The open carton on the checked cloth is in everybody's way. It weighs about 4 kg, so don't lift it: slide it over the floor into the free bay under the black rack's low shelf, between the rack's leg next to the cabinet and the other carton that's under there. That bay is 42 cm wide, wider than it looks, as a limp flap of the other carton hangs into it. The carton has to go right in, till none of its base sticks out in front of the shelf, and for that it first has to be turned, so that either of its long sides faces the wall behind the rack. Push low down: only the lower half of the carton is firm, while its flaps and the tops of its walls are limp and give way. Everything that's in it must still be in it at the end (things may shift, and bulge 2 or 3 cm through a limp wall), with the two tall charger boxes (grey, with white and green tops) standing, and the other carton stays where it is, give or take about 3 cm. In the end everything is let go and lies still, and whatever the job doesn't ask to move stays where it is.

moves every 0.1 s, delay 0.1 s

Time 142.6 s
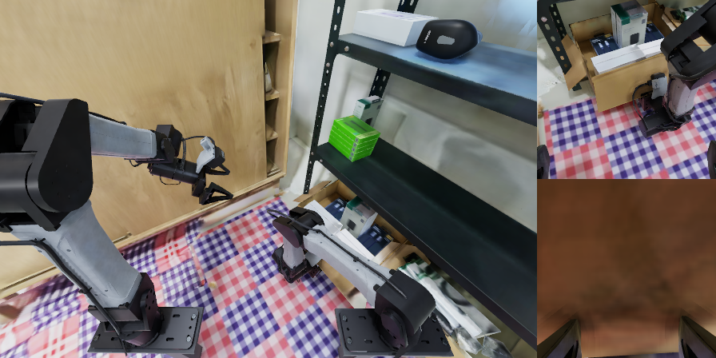C544 R557720359578527556556507418060 L472613359581556518523499403098

R498500500
R498500500
R502494504504501499500
R505488508507503498500
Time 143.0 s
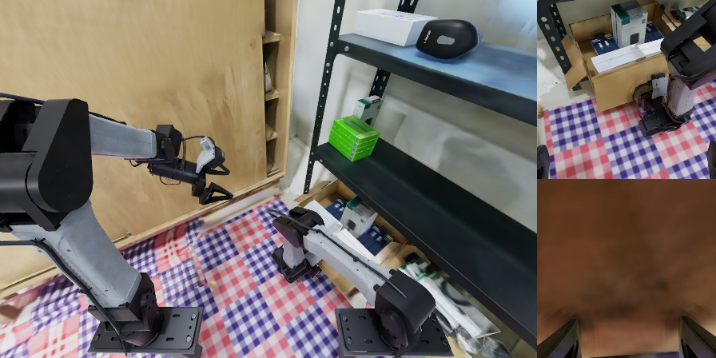C544 R557720359579527556556508417060 L472613359581556518523499403098

R506480511508504496500
R508473514510505494500
R508470516511506493500
R508466518511506492500
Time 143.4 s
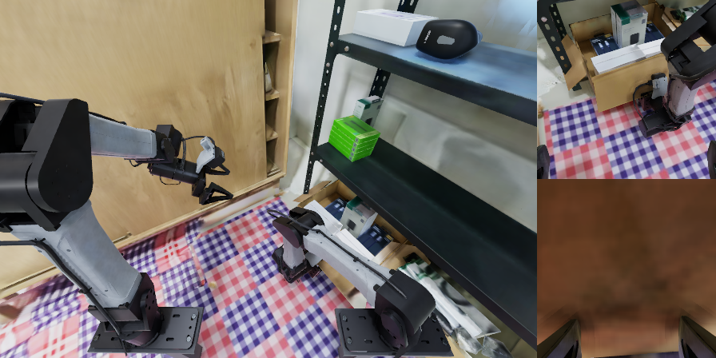C544 R557720359578527556556510418060 L472613359581556518523499403098

R509464520513507492500
R511463520513507492500
R512463521513507492500
R515462522511508492500
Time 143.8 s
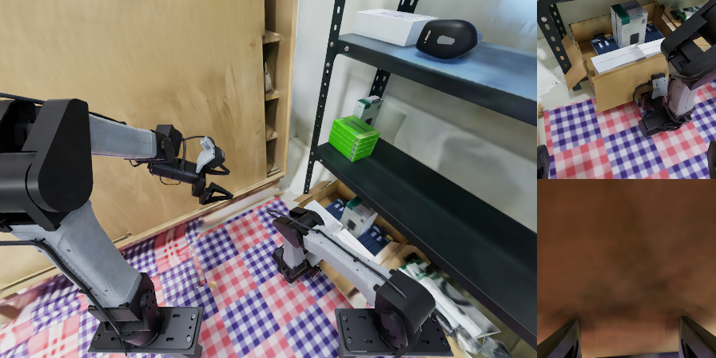C544 R557720359578527556556510418060 L472613359581556518523499403098

R516461523511509492500
R517461524511509492500
R518462524511509493500
R519462523509510493500
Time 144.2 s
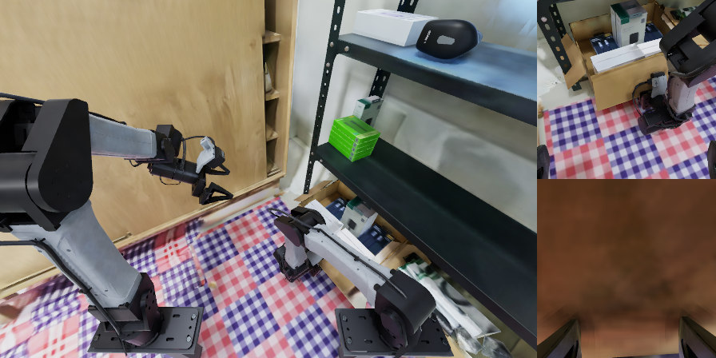C544 R558720360578526557556510418060 L472613359581556518523499403098

R519462523508510493500
R519463523509510493500
R520463523510510493500
R520464523510510493500
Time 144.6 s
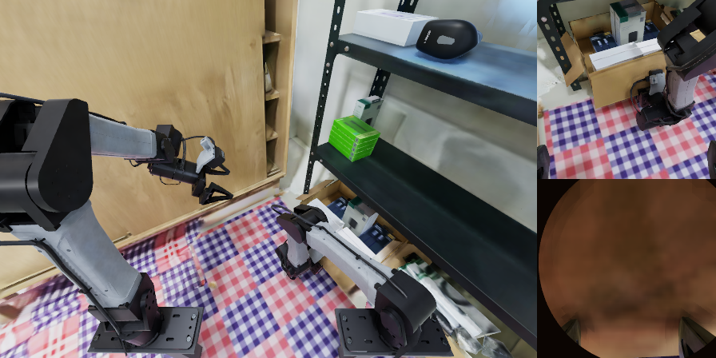C544 R559719361578527556556509418060 L472613359581556518523499403098

R520464522509510493500
R520464522508510493500
R520464522508510493500
R520464522508511494500
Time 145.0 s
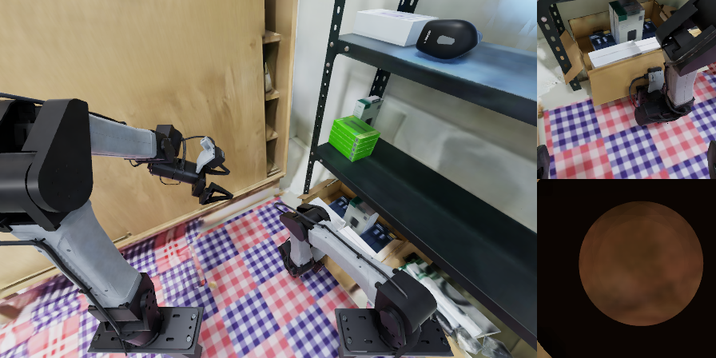C544 R561718363578527556555510417060 L472613359581556518523499403098

R520464522507511494500
R520464523508511494500
R521465523508511494500
R521465523509511494500
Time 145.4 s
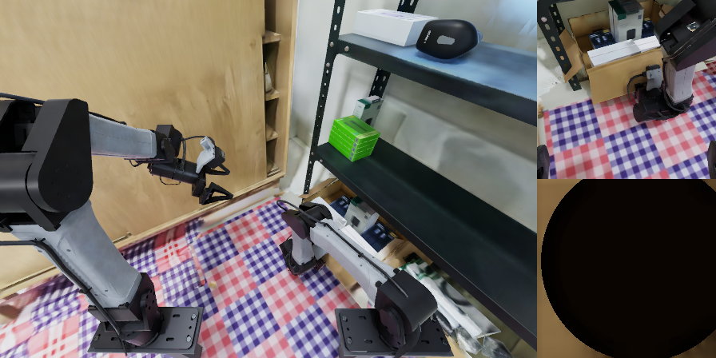C544 R562717364579528555555509417060 L472613359581556518523499403098

R521465523508511495500
R522465523508511495500
R522465524508511495500
R522465524508511495500
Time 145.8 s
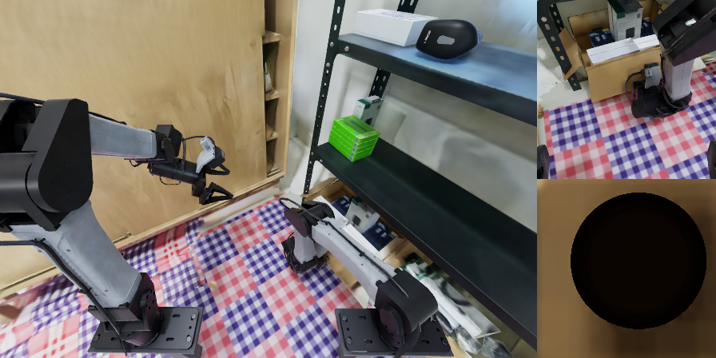C544 R564717365579529554554508416060 L472613359581556518523499403098

R522465524508511495500
R522465524509511496500
R523465524509511496500
R523465524508511496500
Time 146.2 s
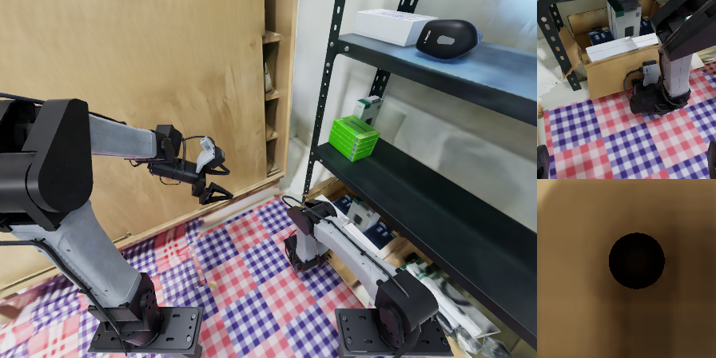C544 R566716367579529554554508416060 L472613359581556518523499403098

R523465524508511496500
R523465524508511496500
R523465525508511496500
R523465525508511496500
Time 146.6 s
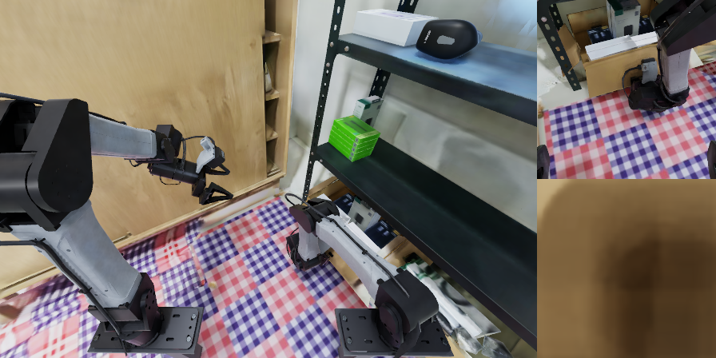C544 R567716368579530553554507416060 L472613359581556518523499403098

R524464525509511496500
R524464525509511496500
R524464526508511496500
R524464526508511496500
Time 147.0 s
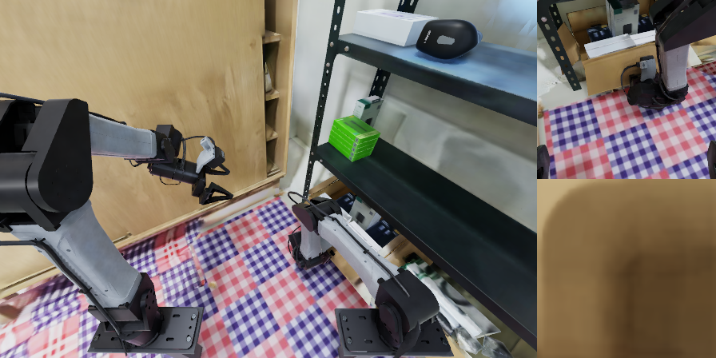C544 R569715369579531553553507416060 L472613359581556518523499403098

R524464526508511496500
R524464526509511496500
R524464527509511496500
R525463527509511497500
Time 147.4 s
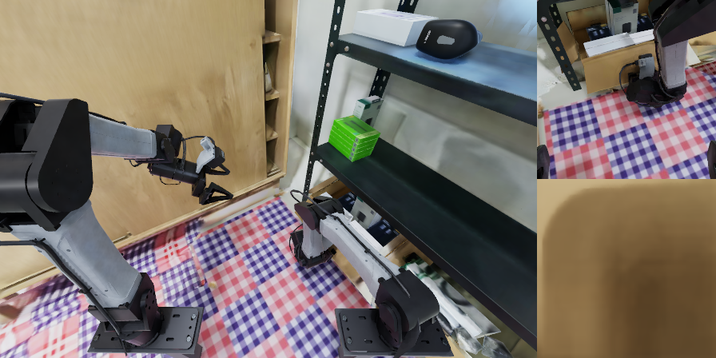C544 R570715371580531552553506415060 L472613359581556518523499403098

R525463527509512497500
R525463527509512497500
R525463528509512497500
R526463528509511497500
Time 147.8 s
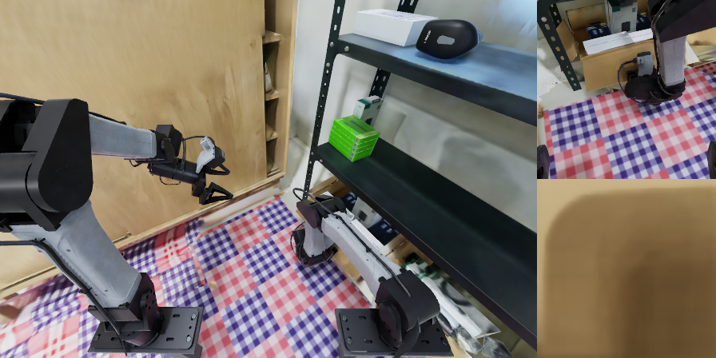C544 R572714372580532551553506415060 L472613359581556518523499403098

R526462528509511497500
R527462529509511497500
R527462529509511497500
R527462529510511497500
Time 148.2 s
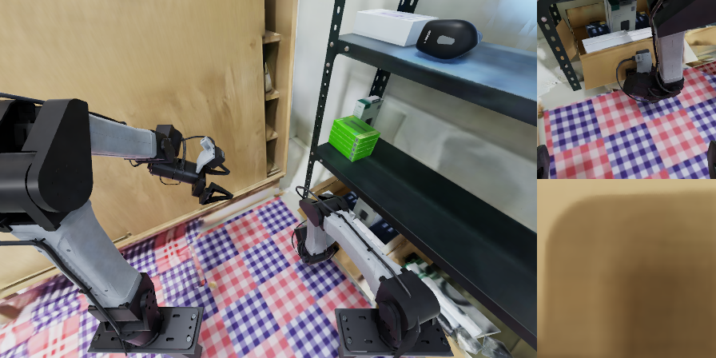C544 R574714373580533551552505415060 L472613359581556518523499403098

R527461529510512497500
R527461529510512497500
R527461530510512497500
R528461530510512497500
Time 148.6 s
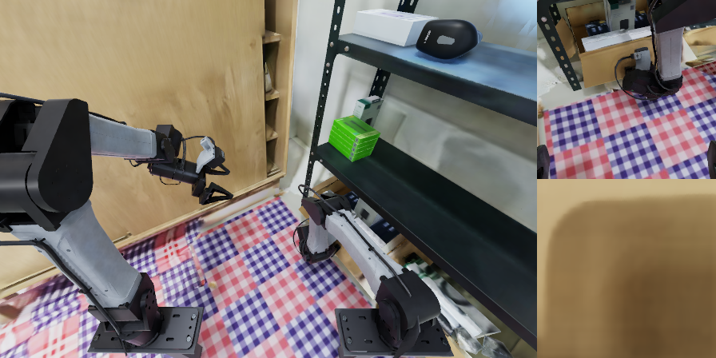C544 R575713374580533550552504415060 L472613359581556518523499403098

R528460531510512497500
R529460531510512497500
R529460531511511498500
R530460532511512498500
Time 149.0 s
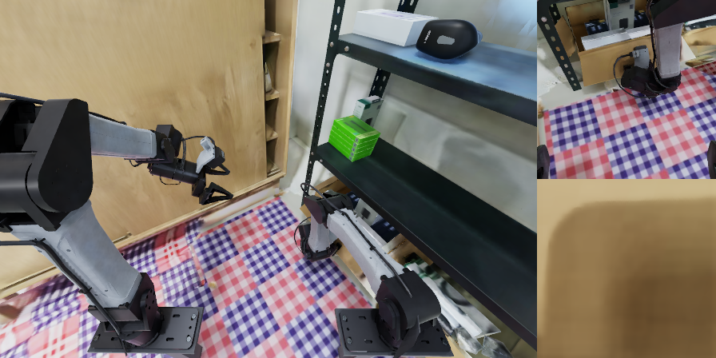C544 R576713375580534549551504414060 L472613359581556518523499403098

R530460532511512497500
R530459532511511497500
R523468527508509498500
R517475522506506499500
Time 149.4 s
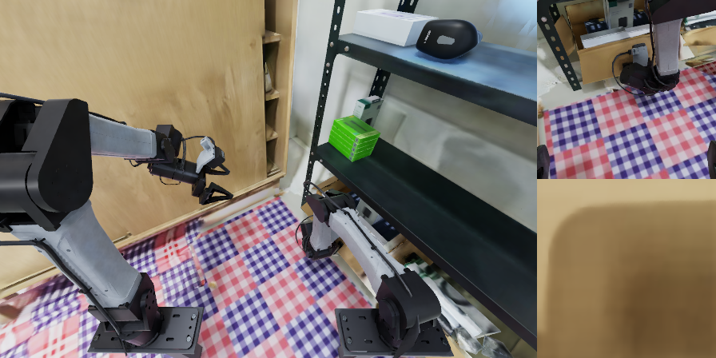C544 R578713376580535549551504414060 L472613359581556518523499403098

R512480519505505500500
R512481518504504500500
R510485516503503500500
R508488514502502500500
R506490513
R505492512501501501500
R504494511500500501500
R502496509
R501498508499499502500
R501499508
R501498508
R501498508
R501498508
R501498508
R501498508
R501498508
R501498508
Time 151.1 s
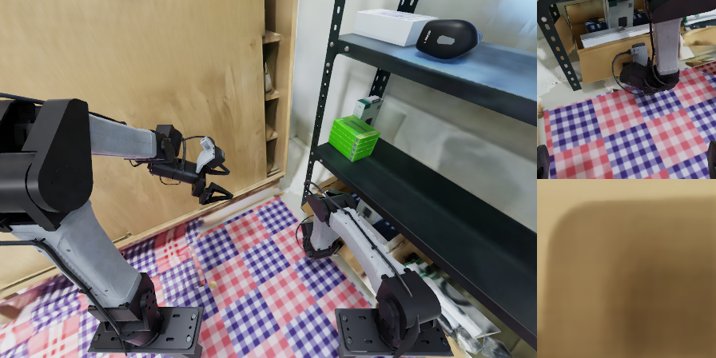C544 R578713376580535549551503414060 L472613359581556518523499403098

R500498508
R500497508
R500497508
R500496508
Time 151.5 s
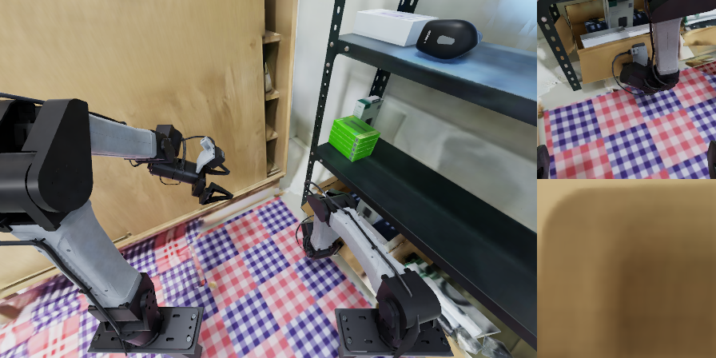C544 R578713376579536549552502414060 L472613359581556518523499403098

R500496508
R500496508
R490496503501499501500
R479496498501498501500
R466495494502495501500
R454493493504493501500
R448491492505492501500
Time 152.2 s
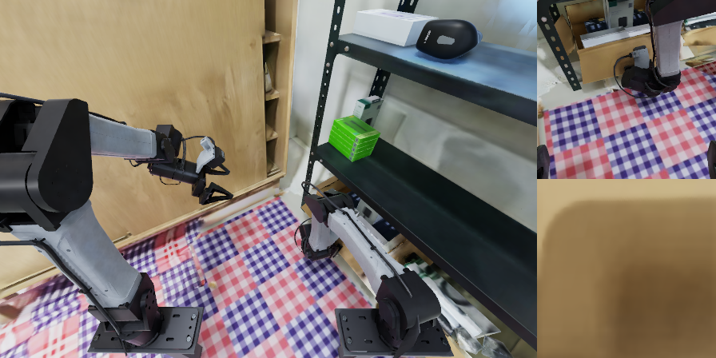C544 R575715373578539549554498416060 L472613359581556518523499403098

R462489496507495501500
R463489498508495501538
R460490497506493501538
R456491496506492500517
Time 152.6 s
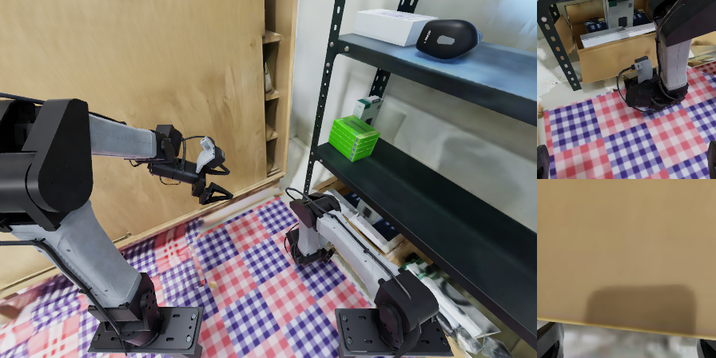C544 R563716370573539555560499420089 L472613359581556518523499403098

R460491498506493500500
R467491500506494500500
R471491503506495501500
R472492504506495501500
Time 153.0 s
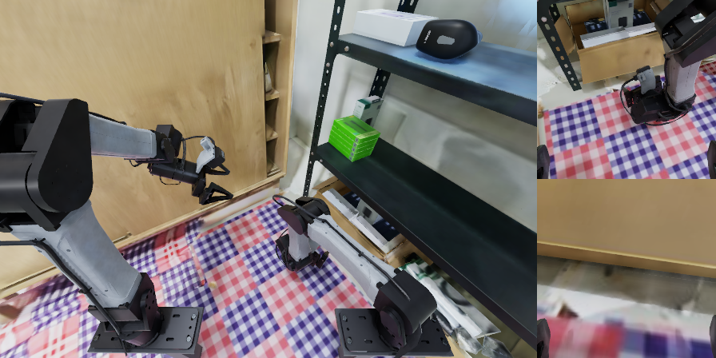C544 R553716368569539561567499426097 L472613359581556518523499403098

R474492504505496500500
R477493503505496500500
R481493502505497500500
R482493502504497500500
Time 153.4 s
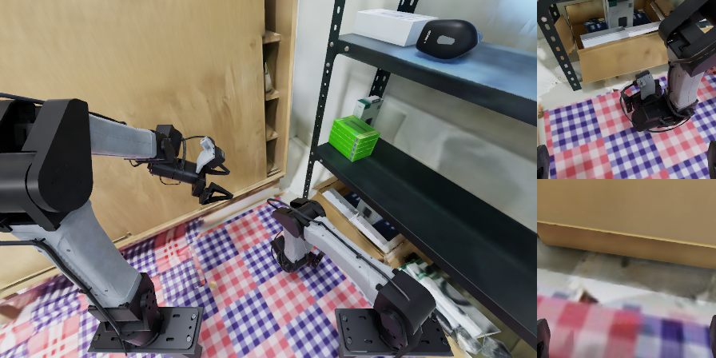C544 R548716369566539564570500428097 L472613359581556518523499403098

R482493502504497500500
R481494502504497500500
R481494502504497500500
R484494502504497500500
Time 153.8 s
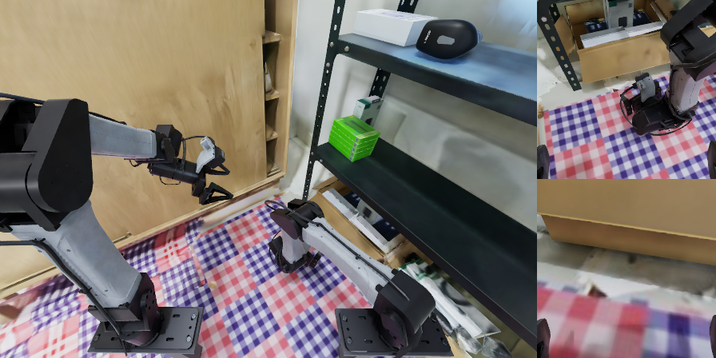C544 R546716369564539566571501430097 L472613359581556518523499403098

R487494501504498499500
R490494500504499499500
R490494500504499499500
R490495500503499499500
R490495500503499499500
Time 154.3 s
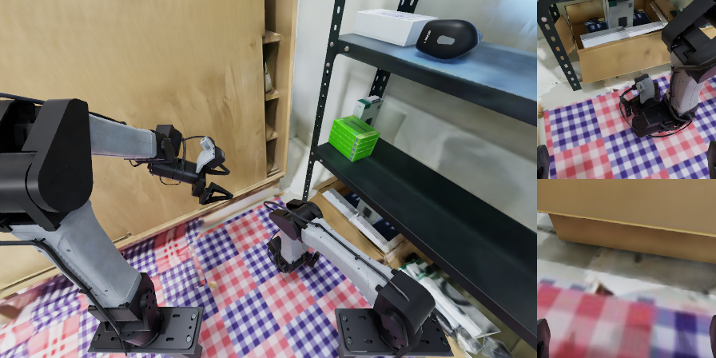C544 R545716369564539567572501431097 L472613359581556518523499403098

R490495500504499500500
R490495499504498500500
R490495499503498499500
R491495499503498499500
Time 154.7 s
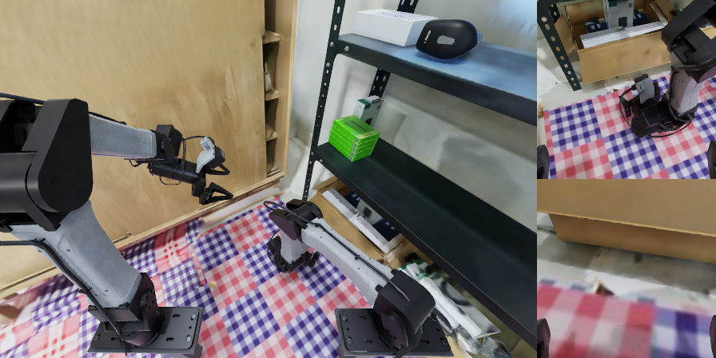C544 R544716369564539567572502430097 L472613359581556518523499403098

R491495498503499499500
R491495498503499499500
R491495499503498499500
R491495499503498499500
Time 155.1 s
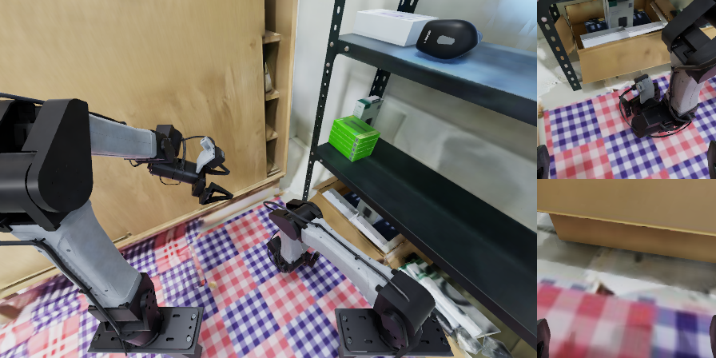C544 R544716369564539567572502430097 L472613359581556518523499403098

R491495499503498499500
R492495498503499499500
R492495498502499499500
R492495498503498499500
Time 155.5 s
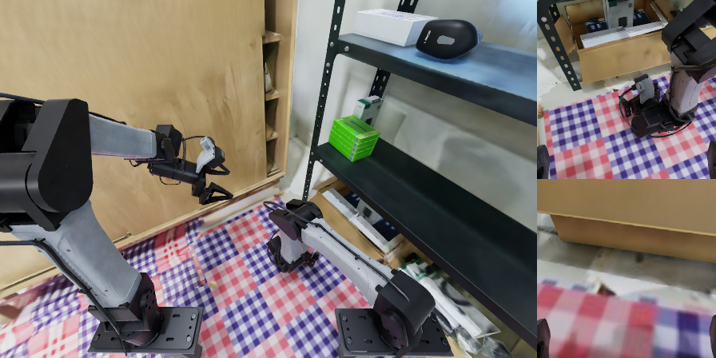C544 R544716369564539567572502430097 L472613359581556518523499403098

R491495499503498499500
R492495498503498499500
R492496497
R492496497
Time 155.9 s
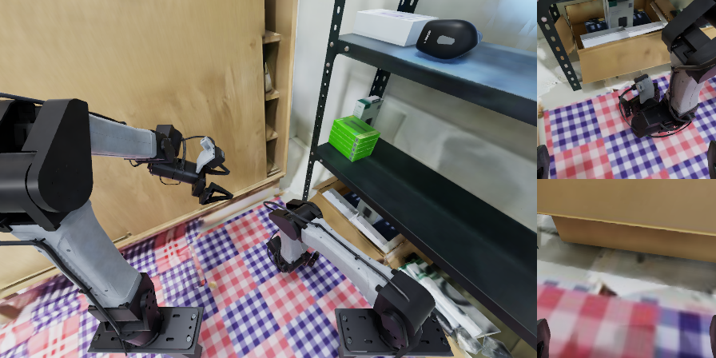C544 R544716370563539567572503430097 L472613359581556518523499403098

R493496497
R493496497
R492496497
R493496497
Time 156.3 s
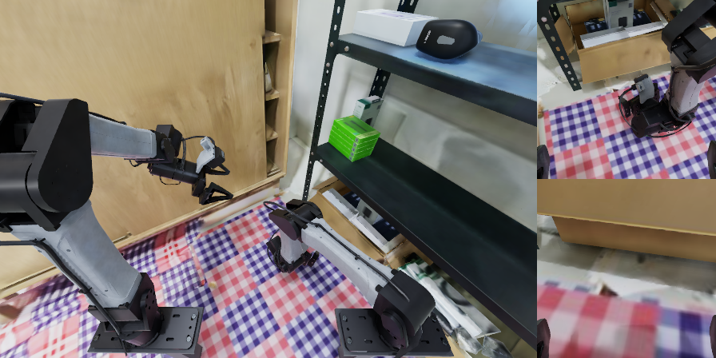C544 R544716370563539567572503430097 L472613359581556518523499403098

R493496497
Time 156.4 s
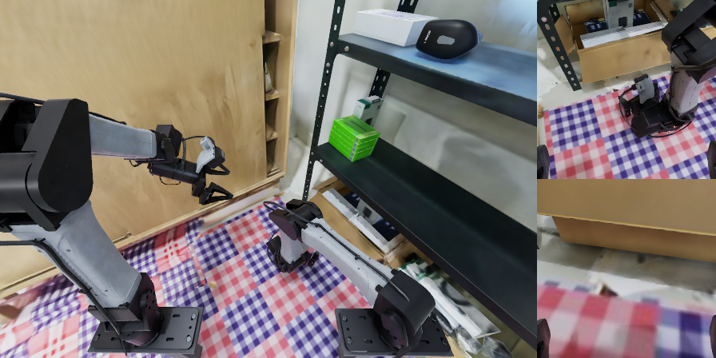C544 R544716370563539567572503430097 L472613359581556518523499403098

done
